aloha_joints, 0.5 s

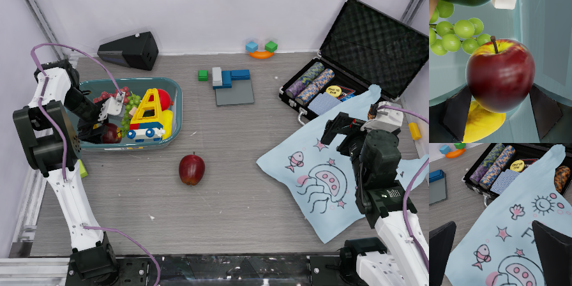R joints 6 41 28 -1 12 17, 302 -295 218, 97 -10 -23, -15 -96 -23, 85. L joints 15 132 109 -80 25 110, 401 369 48, -8 -47 -88, -100 6 6, 64. Camera -172 14 970, 50 2 -87, 0 -100 -2
[0.254, 2.308, 1.909, -1.398, 0.443, 1.917, 0.76, 0.113, 0.713, 0.486, -0.020, 0.208, 0.298, 1.00]

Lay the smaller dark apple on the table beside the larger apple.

[0.242, 2.182, 2.014, -1.525, 0.461, 1.893, 0.28, 0.113, 0.713, 0.486, -0.020, 0.208, 0.298, 1.00]
